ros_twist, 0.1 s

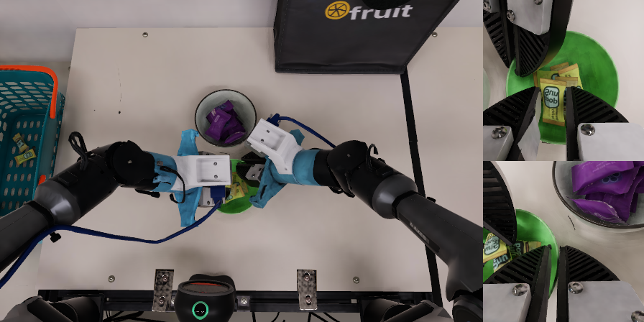R 286 -27 194, 22 64 -74, 85 -49 -17, 6. L 247 18 210, 9 -55 -83, -100 -2 -9, 22. Camera 109 -25 847, 27 1 -96, 0 -100 -1

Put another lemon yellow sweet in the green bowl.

right_twist: {linear: {x: 0.000, y: 0.000, z: 0.000}, angular: {x: 0.00, y: 0.00, z: 0.00}}
right_gripper: {position: 0.000}
left_twist: {linear: {x: 0.002, y: 0.003, z: 0.001}, angular: {x: 0.00, y: 0.00, z: 0.00}}
left_gripper: {position: 0.000}
